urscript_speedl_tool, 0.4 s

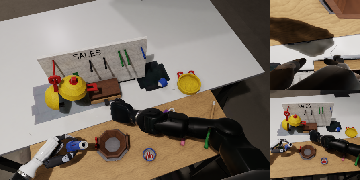R -57 829 390, -4 86 51, -99 2 -10, 33, tips -31 83 170, -32 137 177, -32 98 117, -52 101 114, -69 103 109. L -199 743 210, 90 37 22, -11 -30 95, 26, tips -7 88 173, -7 136 184, 6 98 122, 25 101 123, 44 103 122. Camera 862, 0 87 50, 100 0 0

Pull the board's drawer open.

speedl(in_tool([-0.045, 0.096, 0.026, -0.09, 0.02, -0.10]), a=5) # right
rq_move(152) # right
set_thumb([0.000, 0.000, 0.000]) # right
set_index([0.000, 0.000, 0.000]) # right
set_middle([0.000, 0.000, 0.000]) # right
set_ring([0.000, 0.000, 0.000]) # right
set_little([0.000, 0.000, 0.000]) # right
speedl(in_tool([0.000, 0.000, 0.000, 0.00, 0.00, 0.00]), a=5) # left
rq_move(255) # left
set_thumb([0.000, 0.000, 0.000]) # left
set_index([0.000, 0.000, 0.000]) # left
set_middle([0.000, 0.000, 0.000]) # left
set_ring([0.000, 0.000, 0.000]) # left
set_little([0.000, 0.000, 0.000]) # left
